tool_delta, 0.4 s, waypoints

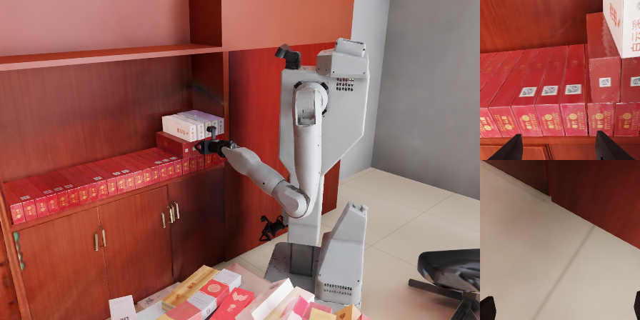R 142 1375 2356, -72 67 19, 25 0 97, 89. L -204 669 2040, -74 14 66, 67 14 72, 46. Base. Camera 1138, 0 34 94, 100 0 0

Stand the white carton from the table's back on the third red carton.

R500500500500500500499 L483472464503494504507 B500500500
